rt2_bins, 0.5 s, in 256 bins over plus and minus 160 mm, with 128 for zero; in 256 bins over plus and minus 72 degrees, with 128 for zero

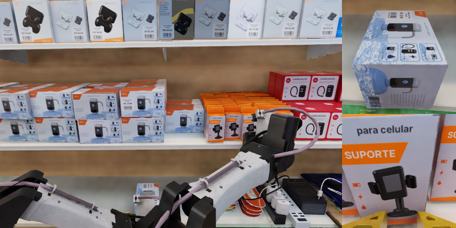R 328 -425 320, 99 -1 -13, -1 -100 -1, 22. L 274 -83 75, 96 7 -26, 7 -100 -1, 93. Camera -321 -173 577, 96 1 -26, 1 -100 0

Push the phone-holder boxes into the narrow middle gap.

0 128 128 128 128 128 128 197 128 128 128 128 128 128 0
